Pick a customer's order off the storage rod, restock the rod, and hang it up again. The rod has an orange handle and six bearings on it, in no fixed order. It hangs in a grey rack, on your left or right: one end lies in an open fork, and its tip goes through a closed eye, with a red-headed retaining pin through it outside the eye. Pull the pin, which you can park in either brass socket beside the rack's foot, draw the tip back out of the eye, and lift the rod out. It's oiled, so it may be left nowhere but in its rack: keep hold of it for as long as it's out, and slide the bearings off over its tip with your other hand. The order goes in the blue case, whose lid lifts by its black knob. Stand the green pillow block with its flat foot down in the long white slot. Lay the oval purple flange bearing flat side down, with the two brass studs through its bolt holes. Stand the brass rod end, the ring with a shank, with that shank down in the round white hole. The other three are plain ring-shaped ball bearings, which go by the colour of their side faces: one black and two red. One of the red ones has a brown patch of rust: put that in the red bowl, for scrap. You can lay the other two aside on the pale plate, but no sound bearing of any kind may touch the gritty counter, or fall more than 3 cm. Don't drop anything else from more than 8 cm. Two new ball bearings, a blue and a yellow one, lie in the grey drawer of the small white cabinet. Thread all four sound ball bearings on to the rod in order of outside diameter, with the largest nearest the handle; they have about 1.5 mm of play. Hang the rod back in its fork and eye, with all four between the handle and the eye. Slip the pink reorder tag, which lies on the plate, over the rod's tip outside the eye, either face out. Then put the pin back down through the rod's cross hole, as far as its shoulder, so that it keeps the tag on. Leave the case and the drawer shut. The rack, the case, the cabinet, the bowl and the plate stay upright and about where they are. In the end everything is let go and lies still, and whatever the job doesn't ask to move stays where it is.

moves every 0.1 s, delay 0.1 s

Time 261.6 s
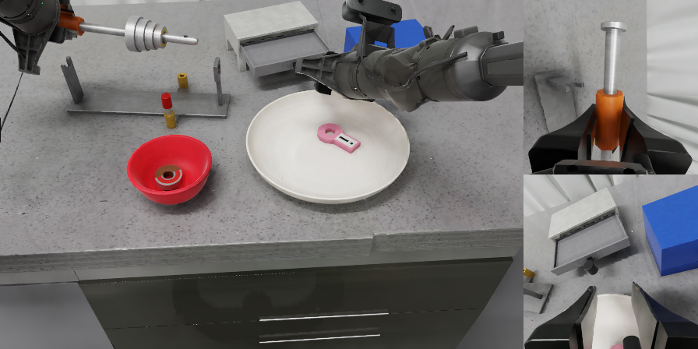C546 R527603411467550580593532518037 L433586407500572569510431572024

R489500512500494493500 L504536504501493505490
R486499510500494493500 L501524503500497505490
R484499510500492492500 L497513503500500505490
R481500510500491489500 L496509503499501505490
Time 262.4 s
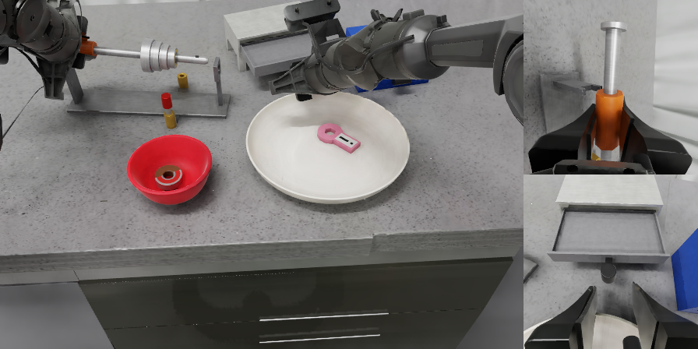C546 R516609418468562572591498542037 L435596408492570570507430571024

R492496514500503507500 L499504500
R491493519500504507500
R490490525501504508500
R489487529501504507500
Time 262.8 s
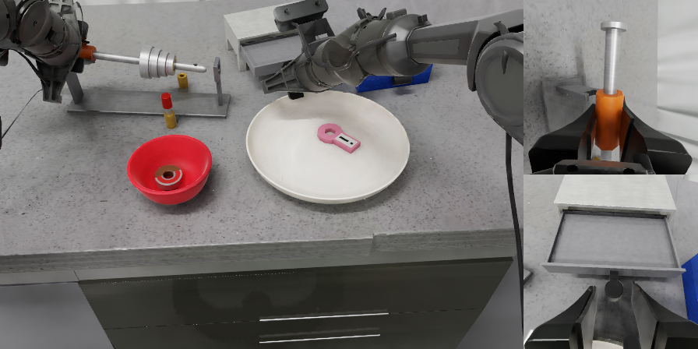C546 R514611422468562571590498542037 L434597408491571570508430571024

R490486529501504507500
R492483522501504508500
R493482518502504508500
R494480517502503508500
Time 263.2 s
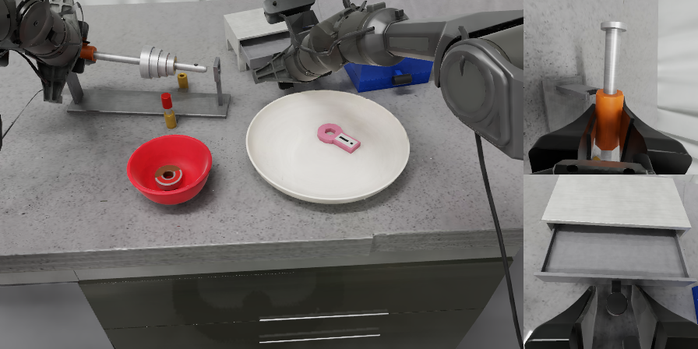C546 R511613430469564570591498542037 L434597408491571570508430571024

R495479517503503509500
R495479515503503508500
R495478512503504509500
R496477512503504508500
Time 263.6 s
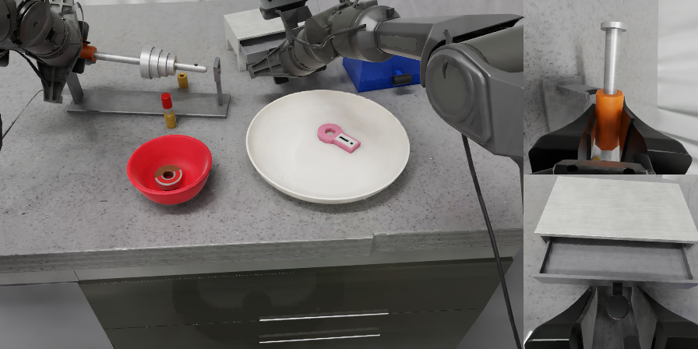C546 R510614434469564570590498543037 L434597408491571570508430571024

R496477511503504508500
R496476512503503508500
R496476510503503509500
R497475508503503509500
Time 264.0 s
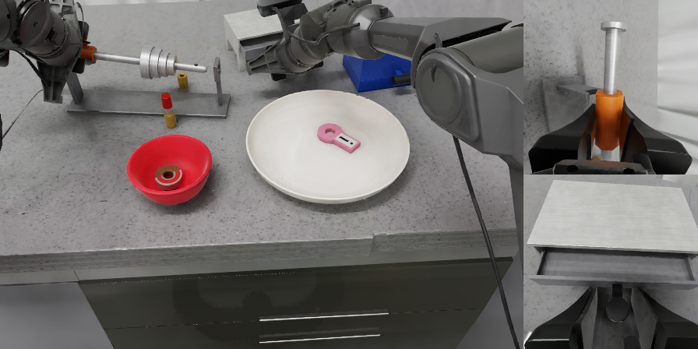C546 R509614437469564570591498542037 L434597408491571570508430571024

R498475505503503509500
R498475504503504508500
R498475504504504508500
R498475504504504509500
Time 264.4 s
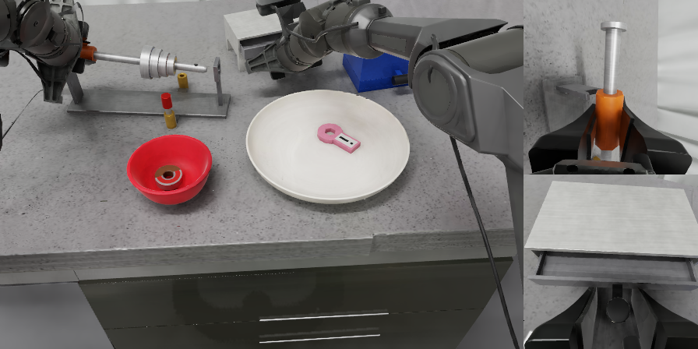C546 R509614438469565570591499542037 L434597408491571570508430571024

R498477503504503508500
R498478503504502506500
R498482503503501504500
R498488502503500502500
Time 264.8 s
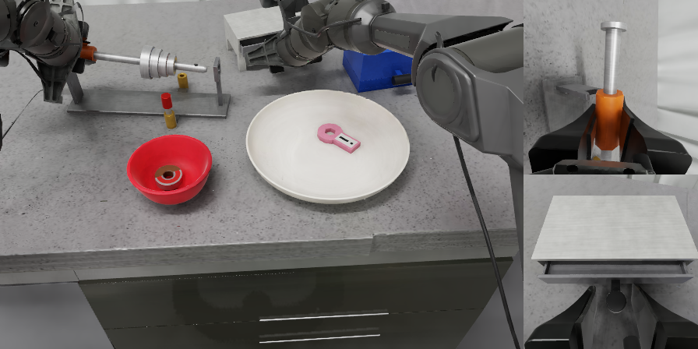C546 R508611438468563571592502540037 L434597408491571570508430571024

R499494502
hold
R501506499
R501506499
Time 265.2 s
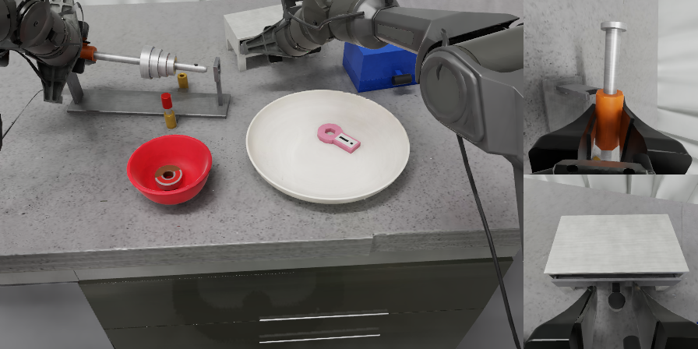C546 R508607439466559573592503539037 L434597408491571570508430571024

R501506499
R501505499
R500505499
R500505499
R500505499
R500504499
R500504499
R500504499
R500503499
R500502499
hold
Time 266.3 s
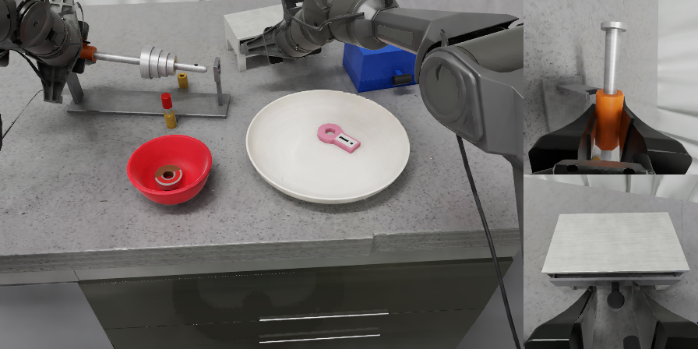C546 R508607439467560573592503539037 L434597408491571570508430571024

hold
R503492488
R507483477
R510476467500498500511
R511471464501497500511
R512474464501496500506
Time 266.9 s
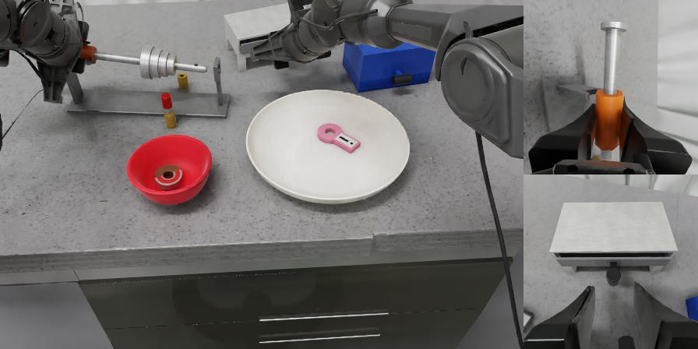C546 R511603429466562571591503541046 L434597408491571570508430571024

R513483463500495500500
R513490461500495500500
R513495460500495500500
R512500461499495499500
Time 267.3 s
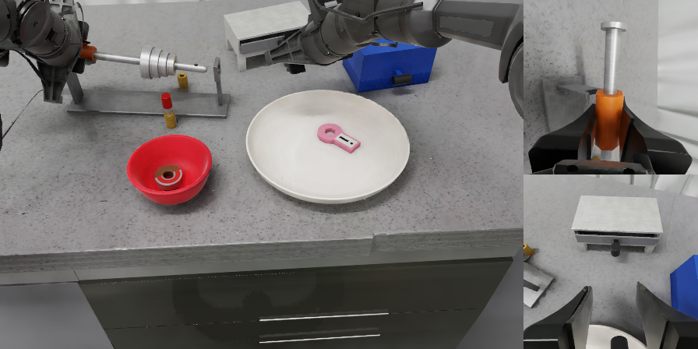C546 R515598417463562569589503546047 L434597408491571570508430571024

R513505461499495499500
R512509464499496499500
R508510475
R506515483498498500500
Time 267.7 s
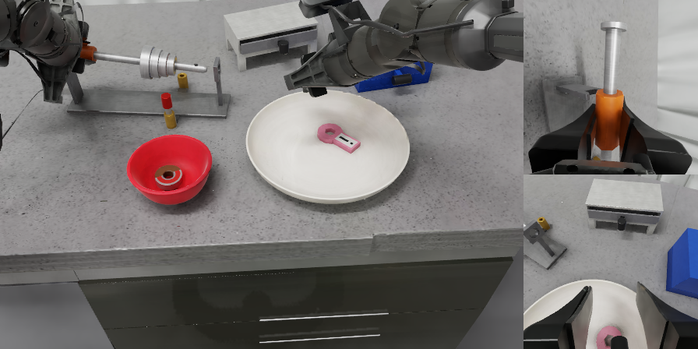C546 R519598403459563566585501552047 L434597408491571570508430571024

R505519488
R504522489497498500500
R503521491497499500500
R502519492497499500500
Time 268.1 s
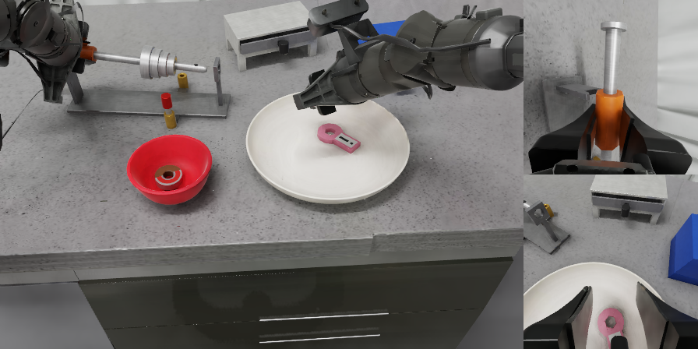C546 R521601399457563565584501555047 L434597408491571570508430571024

R502517493497499500500
R502516494497499501500
R501516494496499501500
R500517494496499501500
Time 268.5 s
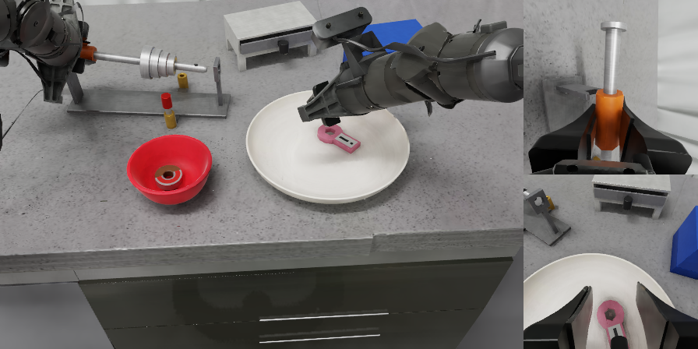C546 R522603397456562565583500556047 L434597408491571570508430571024

R500517493496499501500
R499515494496500501500
R498513496495500501500
R497512497495500502500
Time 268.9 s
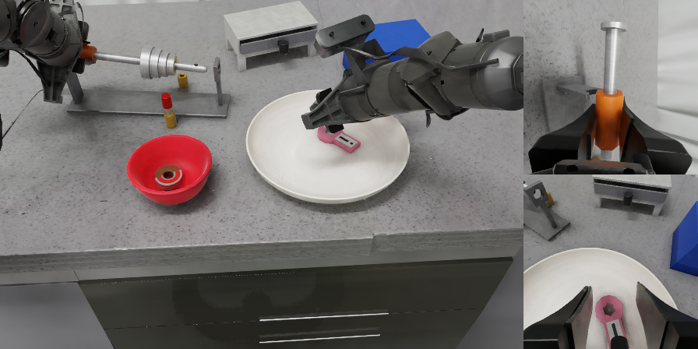C546 R523604396457562566583499556047 L434597408491571570508430571024

R496512496495499502500
R496512496495499501500
R496512496495499501500
R497511496495499501500
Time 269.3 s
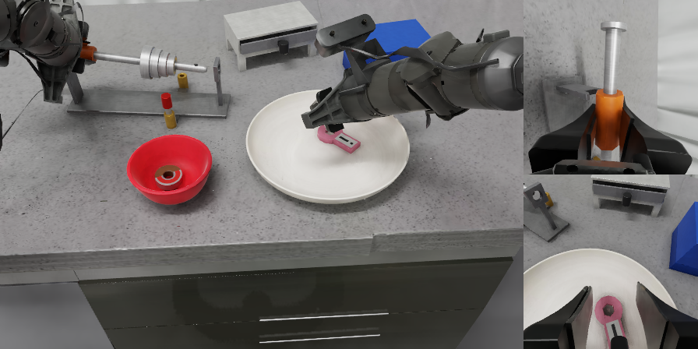C546 R523604397457561566583500555047 L434597408491571570508430571024

R497511496496499501500
R497508497497499501500
R498505498
R499502499
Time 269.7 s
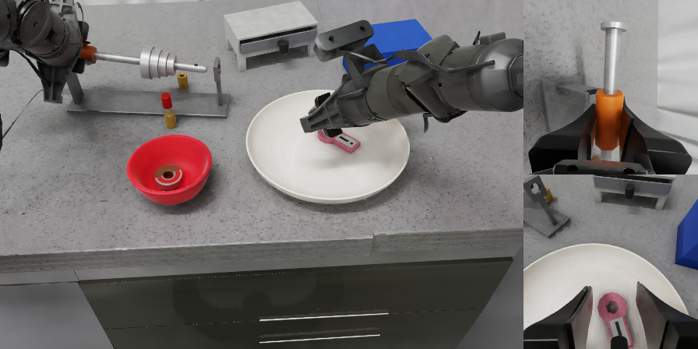C546 R522607396456563564583502556047 L434597408491571570508430571024

hold
hold
hold
hold
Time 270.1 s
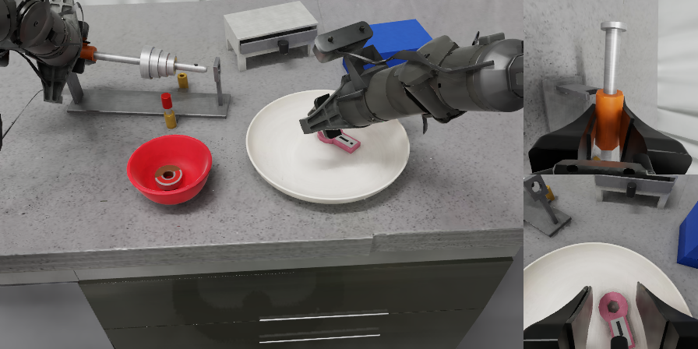C546 R522607396456563563583502556047 L434597408491571570508430571024

L500498498
L500496496
L500496497
L500497498
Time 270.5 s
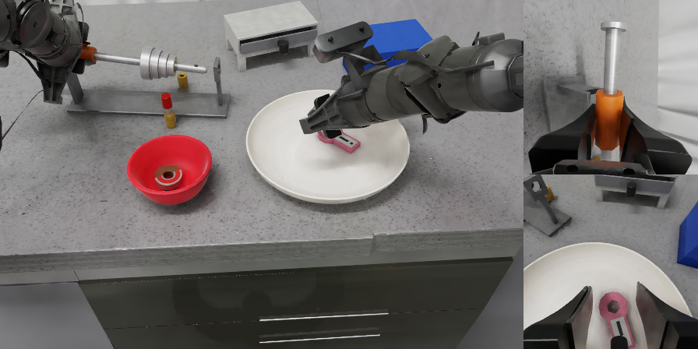C546 R522607396456563563583502556047 L434597408491571570508430571024

L500498498
L500498498
L499498498
L499498499
L499499499
hold
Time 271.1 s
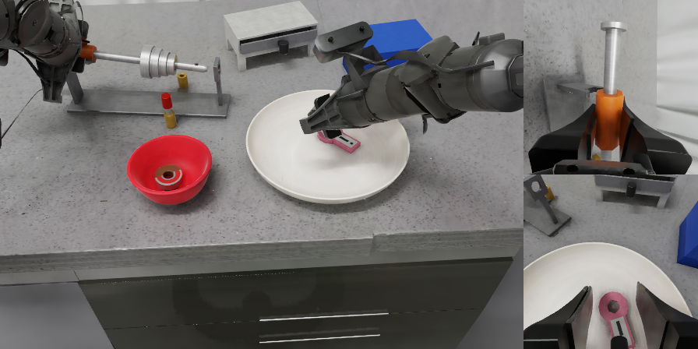C546 R522607396456563563583502556047 L435596408491571570508430571024

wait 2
L501499499
L502499499
L504499499
L506500499
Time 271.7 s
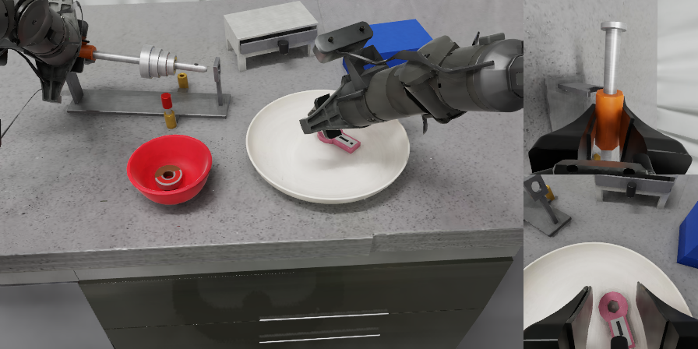C546 R522607396456563563583502556047 L435596407491571570508431572024

L506500499
L507499500
L506500500
L506500500
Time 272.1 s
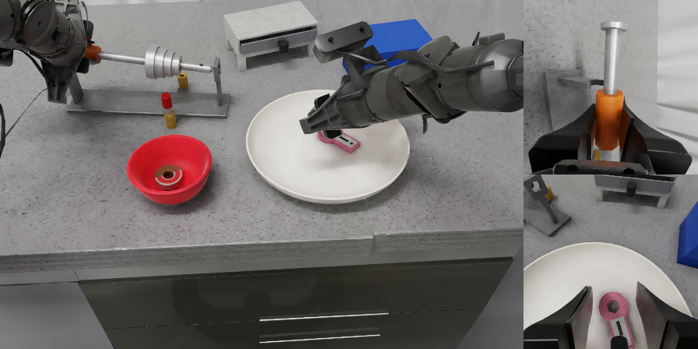C546 R522607396456563563583502556047 L437596407491571570508431572024

L504499500
L502499501
hold
hold
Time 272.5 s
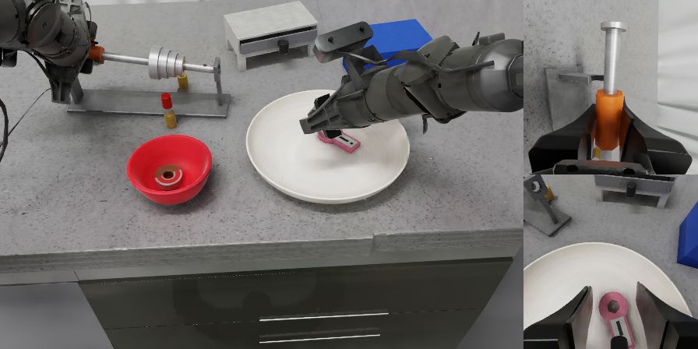C546 R522607396456563563583502556047 L438596406491571570508431572024

hold
hold
hold
hold
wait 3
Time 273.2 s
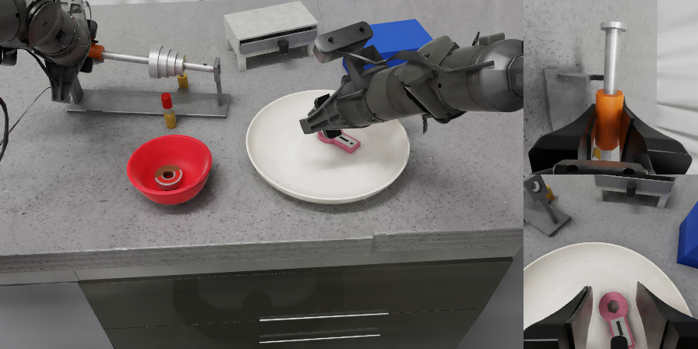C546 R522607396456563563583502556047 L438596407491571570509430571024

hold
R501505498498500499500 L501503501499500498490
R502509497 L501506502499501497490
R502514497496499499500 L501508503499501496490
R502517498496499498500 L502508504500502495490
R501513499497500499500 L501506504500502497490
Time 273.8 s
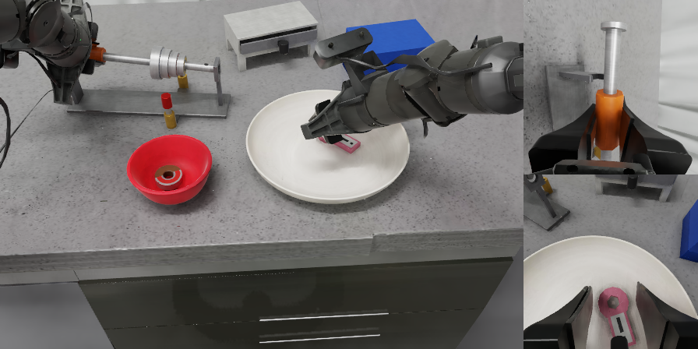C546 R522611395456566561583503556047 L438597407493572569506431572024

R500512499497500499500 L501505503501502497490
R500511499497500499500 L501506503500501497490
R500510499 L501506503501501496490
R500507500 L501505502500501497490
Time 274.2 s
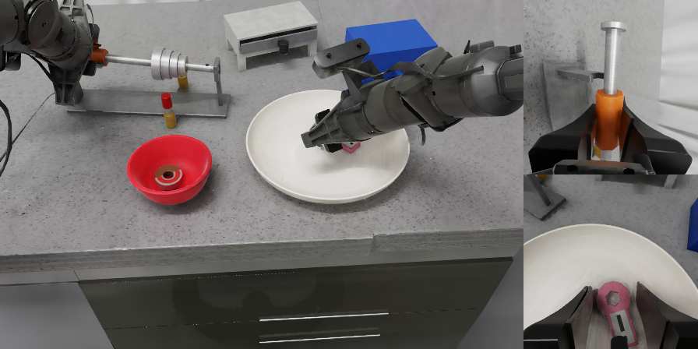C546 R523615394457569559583504556047 L439598408496572569506431572024

R500504500 L501507502500501496490
L500508501500501495490
L500509502501501494490
L500510501501500494490
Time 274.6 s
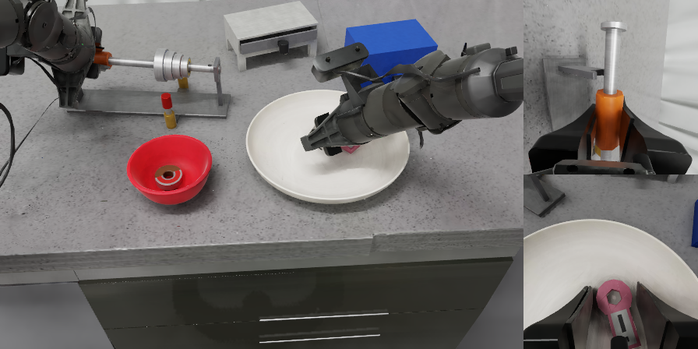C546 R522616394457569558582504556047 L440600408499573568504432573024

L500507501501500496490
L500504501
R500501500499500499496 L499503501
L499503501
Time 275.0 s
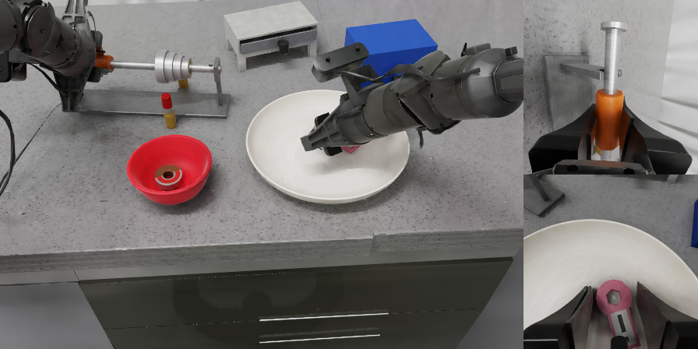C546 R522616394457569558583504556046 L440601408500573569502431573024

L499503501
L499503501
L498503501
L499502501
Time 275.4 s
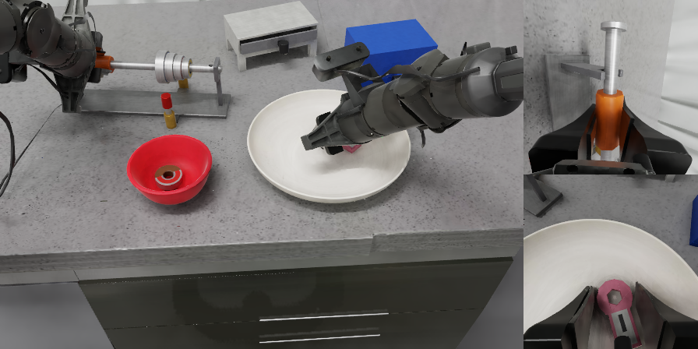C546 R523616394457569558583504556044 L440602408501572569501431572024

R499500500500499500460
R499501500500500500460
R499501500500500501465
R499500500500500501465
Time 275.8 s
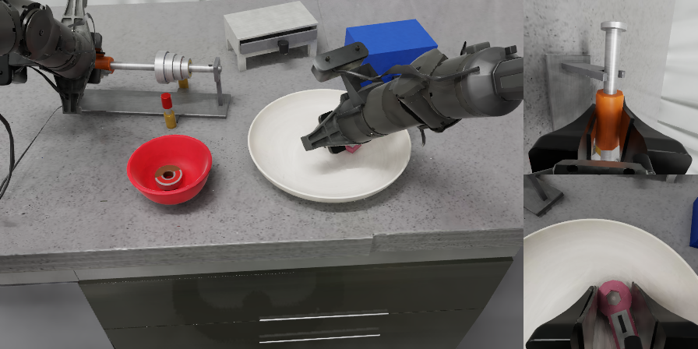C546 R523616394457569558583504556036 L440602408502572569501431572024

R500500500500500500465
R500501499
hold
hold
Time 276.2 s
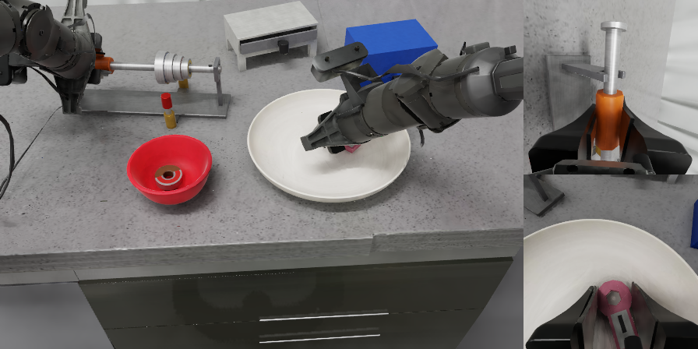C546 R522616394457569558582504557036 L440602408501572569501431572024

hold
R501485500
R500469500
R499466500496505506490
R499464502494509511490
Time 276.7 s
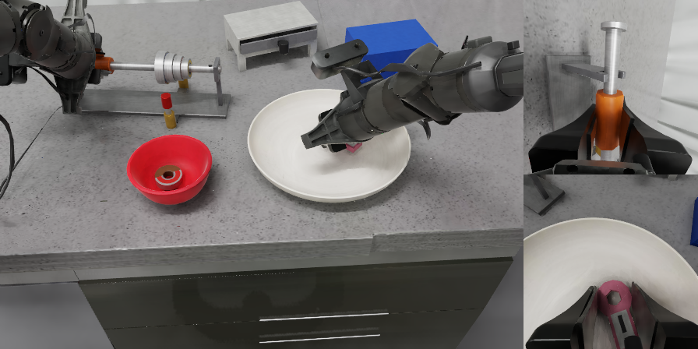C546 R523613393458572555583506556036 L440602408502572569501431572024

R498467505493513514490
R499468507492515515490
R497469509492515516490
R496470510492515516490
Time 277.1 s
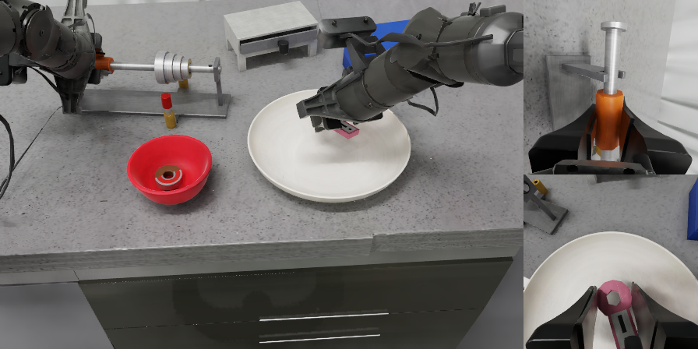C546 R522608393456573552587522543036 L440602408502572569501431572024

R494472511492515516490
R493475512491515516490
R492478512490515516490
R491480513490515516490
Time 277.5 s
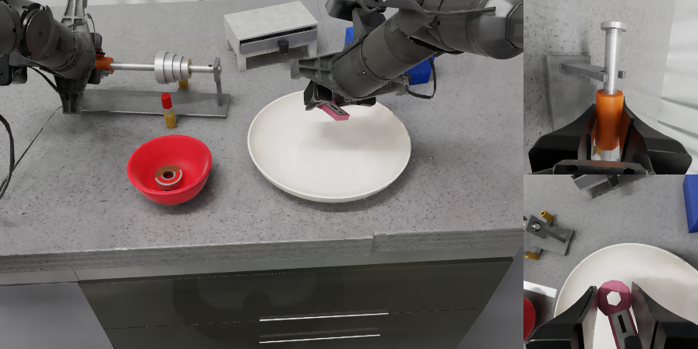C546 R520603395452573549588542522036 L440602408502572569501431572024

R489481513490515516490
R488480514491516517490
R486481514491516518490
R484481513491515518490
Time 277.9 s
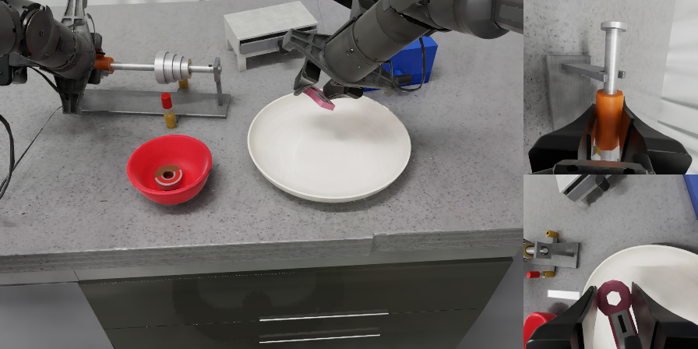C546 R517602398450573546583556500036 L440602408502572569501431572024

R484482513491514518490
R483482512491514518490
R483482512491515518490
R482482512491515518490
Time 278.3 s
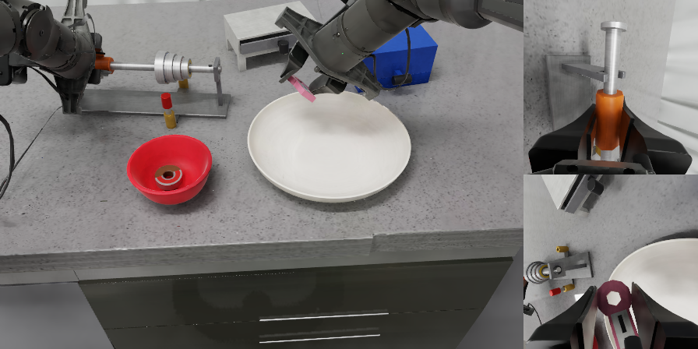C546 R513603400447572544572566478036 L440602408502572569501431572024

R481482512491514518490
R480483511491514518490
R480483510491514519490
R480483510491514519490
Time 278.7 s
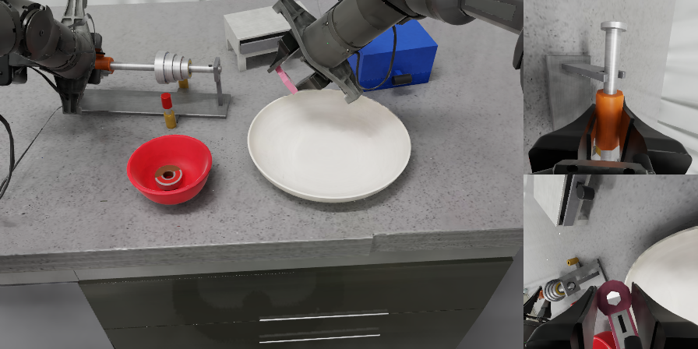C546 R509604403445571544558570459036 L440602408502572569501431572024

R479482510491514519490
R479482510491514519490
R479483509492514519490
R479482510492514519490
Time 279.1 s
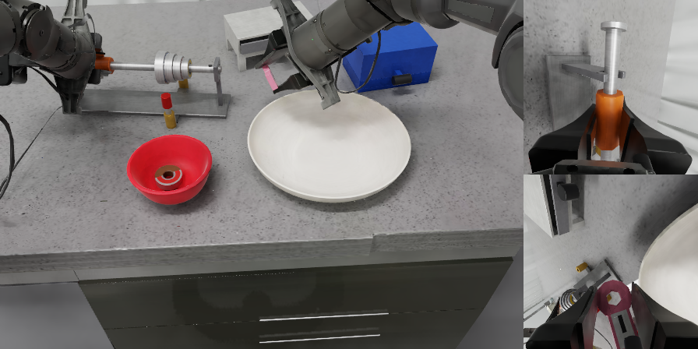C546 R503607404441569542536569438036 L440602408502572569501431572024

R479482510493515519490
R480482510492515519490
R481482509493514518490
R483483507494512517490
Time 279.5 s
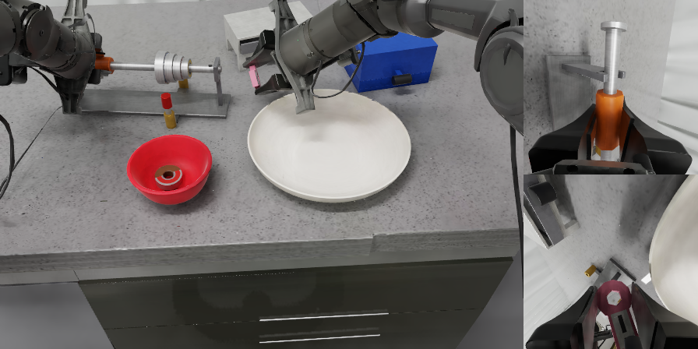C546 R498609405438566543517565426036 L440602408502572569501431572024

R485482506496510515490
R489480503499506511490
R491482501499506510490
R490483500498506510490
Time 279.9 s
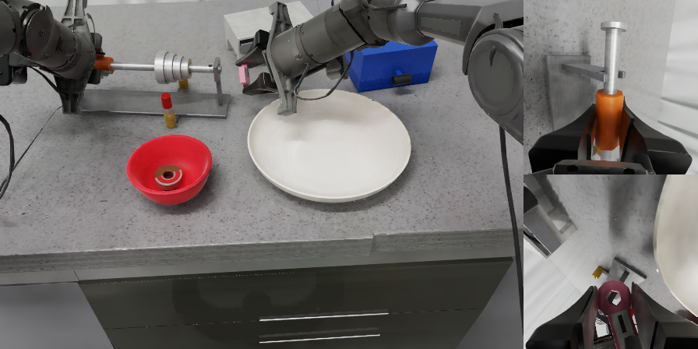C546 R494610406436563545502559420036 L440602408502572569501431572024

R489485500497507511490
R489485500497507511490
R491483500499505509490
R493481500501503507490
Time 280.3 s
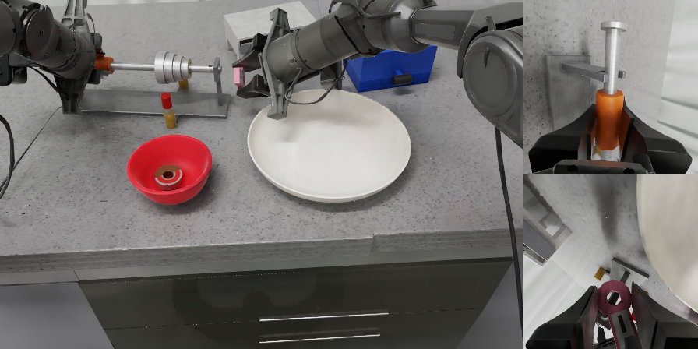C546 R492612406436561546493555417036 L440602408502572569501431572024

R495479499502501505490
R495479498502500505490
R495479498502500504490
R495479498502499504490
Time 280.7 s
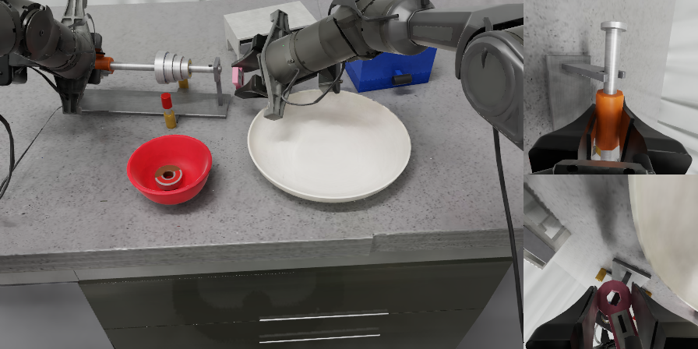C546 R491612407436561547490554416036 L440602408502572569501431572024

R496481498502499504490
R496483498503499503490
R497486499502499502490
R499493499
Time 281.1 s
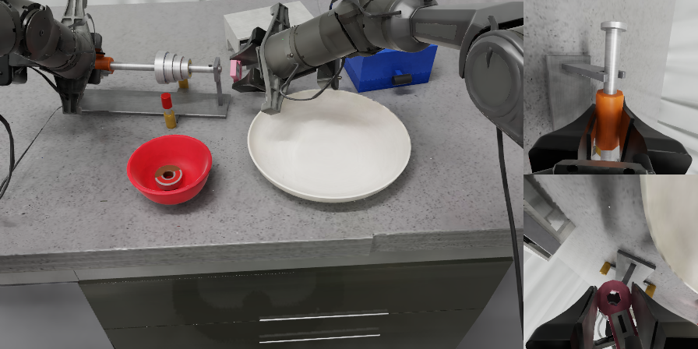C546 R490609407434558548487554417036 L440602408502572569501431572024

R499498499
hold
hold
hold
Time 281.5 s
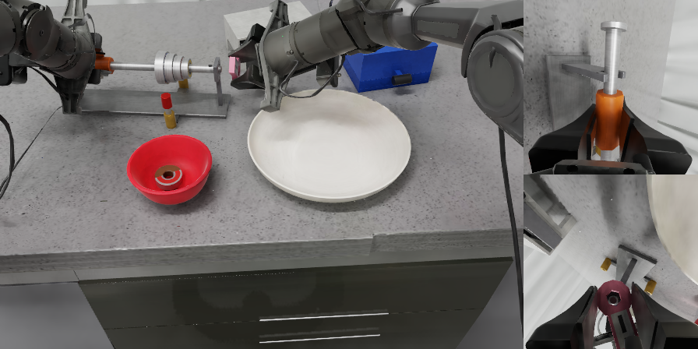C546 R490608407434558548488554417036 L440602408501572569501431572024

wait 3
L504500499
L509499499
L508500499
L510500498
L512500498
L513500498
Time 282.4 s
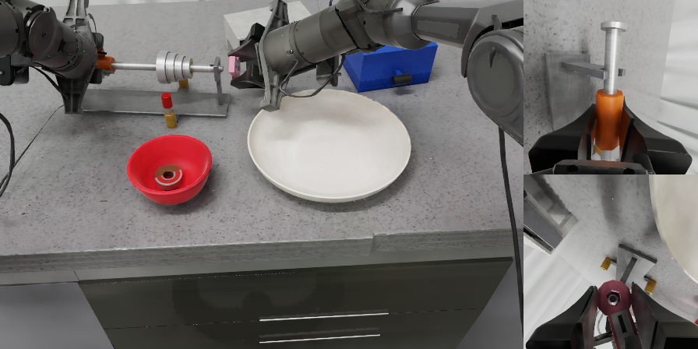C546 R490607407434558548488555417036 L441602408501572569501430572024

L512500498
L512499498
L513499498
L510500498
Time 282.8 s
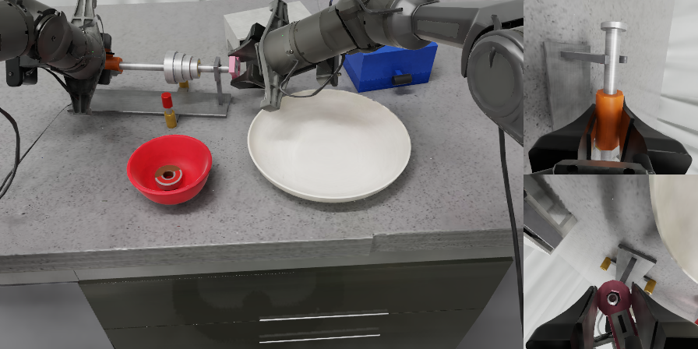C546 R490607407434558548488555417036 L444602408501572570501430572024

L507500498
L504500498
L503499498
L503500498
